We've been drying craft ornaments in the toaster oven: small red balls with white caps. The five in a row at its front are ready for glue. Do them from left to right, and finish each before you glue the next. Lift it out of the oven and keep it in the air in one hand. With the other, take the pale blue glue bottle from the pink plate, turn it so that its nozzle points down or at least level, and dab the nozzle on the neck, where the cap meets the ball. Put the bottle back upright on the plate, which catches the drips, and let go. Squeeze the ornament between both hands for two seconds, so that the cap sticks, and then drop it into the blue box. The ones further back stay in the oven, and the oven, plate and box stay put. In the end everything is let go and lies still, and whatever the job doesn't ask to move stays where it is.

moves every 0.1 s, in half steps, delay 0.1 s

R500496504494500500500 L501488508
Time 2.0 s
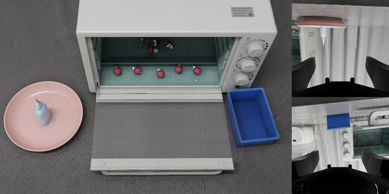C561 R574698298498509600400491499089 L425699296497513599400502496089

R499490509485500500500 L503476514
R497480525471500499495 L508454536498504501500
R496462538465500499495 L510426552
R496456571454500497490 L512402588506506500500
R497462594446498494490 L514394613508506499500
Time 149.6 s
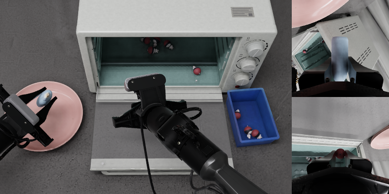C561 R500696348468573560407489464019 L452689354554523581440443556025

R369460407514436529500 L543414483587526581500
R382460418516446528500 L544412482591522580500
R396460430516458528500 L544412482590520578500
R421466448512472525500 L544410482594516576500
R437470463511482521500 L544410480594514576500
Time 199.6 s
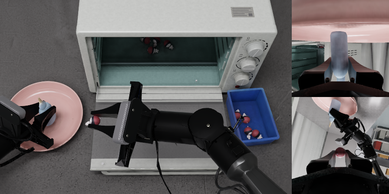C561 R479671328409533525484526405020 L447708355554531578418502557025

R502504506 L490494502507496501500
R502502504 L490486502507498501500
L493482503507498501540
L493482503507498501540
L493482503505498502528
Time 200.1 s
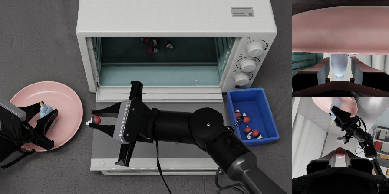C561 R479672329409533525484526405020 L447709355554530579417501556047

L492482501505498502508
L492484501505498502500
L492484501505498502500
L492484501505498502500
L484474492
L477466481
L467452462
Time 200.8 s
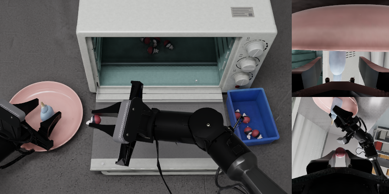C561 R479672329409533525483526405020 L446709354553530579417501556065

L461442447503500501500
L476438441511504511500
L495440439521506520500
L522444437538512536500
L541444436555514549500
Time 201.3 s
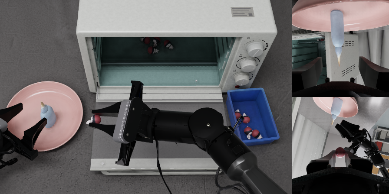C561 R479672329409533525483526405020 L441698344553527580418492557065

L552442438566516557495
L558440440574514559495
L558438442576512560490
L559440444578512559490
L558440446576510555490
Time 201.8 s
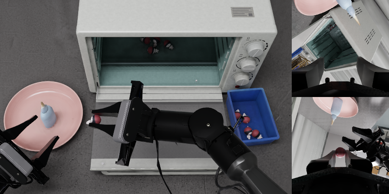C561 R479672329409533525483526405020 L455685330559508581445431547053

L559442448575508552490
L552450457566506545490
L545456467556504538490
L539468490538500524492
L536476509524500512495
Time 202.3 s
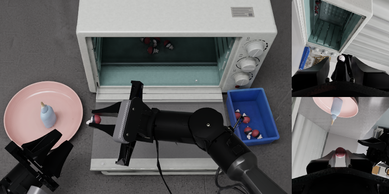C561 R479672329409533525483526405020 L466676321565493575473405514037

L529486529510498504500
L526494541
L516498534
L507502523
L502504514
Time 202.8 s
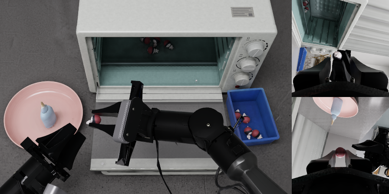C561 R479672329409533525483526405020 L472673324566488574477403505034

L500504511
L498502512
L500502511
L500502511
L499504509
L497504510
L499504509
L499502509
L499504509
L497504510
L499502509
L499502509
L499504509
L499502509
L499502509
L499502509
L499502509
L497502510
L499502509
L499502507
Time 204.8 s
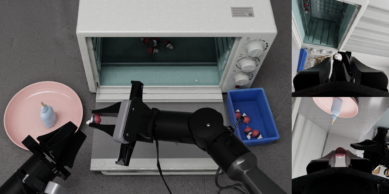C561 R479672329409533525483526405020 L473673325566489574477403506034

L500502504
L500500504
L499500503
L508502514
L514502524
L518500529
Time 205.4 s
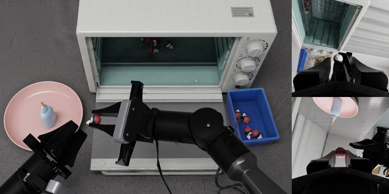C561 R479672329409533525483526405020 L474674326566490575477403507034

L520496528503500501500
L518494523
L515492516
L510494509502500499495
L504494505502500499495
